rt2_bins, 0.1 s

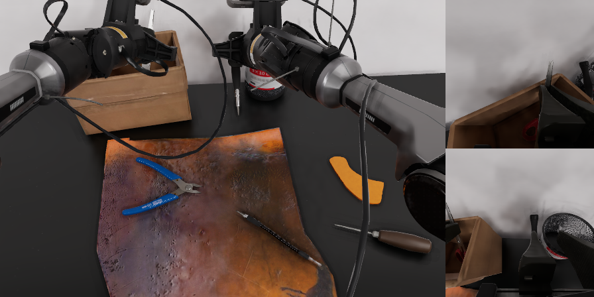R 615 -27 117, 80 15 -58, 10 -99 -12, 38. L 618 145 138, 81 -22 -54, -30 -95 -7, 10. Camera 40 30 575, 61 -1 -79, -4 -100 -2

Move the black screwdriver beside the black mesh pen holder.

0 128 128 127 128 128 128 157 128 128 128 128 128 128 179
